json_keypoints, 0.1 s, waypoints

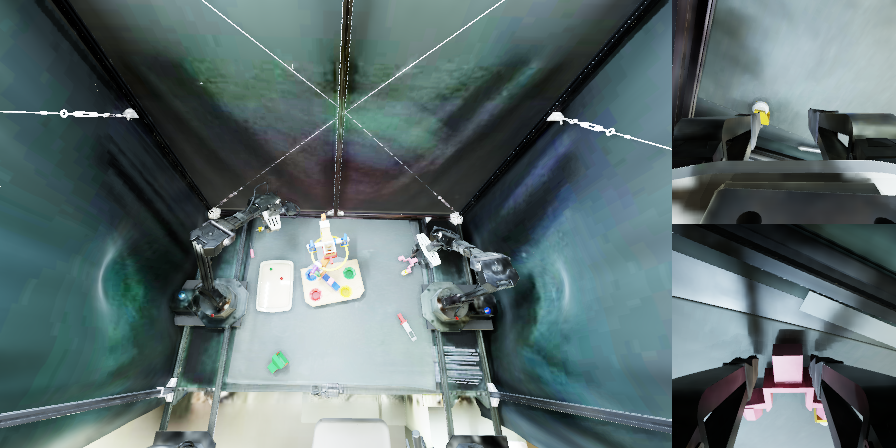R 210 -367 17, -10 27 -96, -93 -38 -1, 35. L 340 319 56, -12 25 -96, -91 -42 0, 38. Camera -218 19 1240, 44 -2 -90, 1 -100 2
{"right": {"points": [222.5, -398.6, 131.6, 235.7, -356.2, 16.8, 185.2, -376.8, 16.4]}, "left": {"points": [354.2, 288.9, 170.8, 313.4, 307.1, 55.7, 366.4, 331.7, 55.6]}}

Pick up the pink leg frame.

{"right": {"points": [220.7, -397.0, 130.3, 231.9, -355.2, 15.1, 181.7, -376.9, 15.3]}, "left": {"points": [355.5, 289.4, 171.3, 313.9, 307.0, 56.3, 367.4, 331.9, 55.9]}}
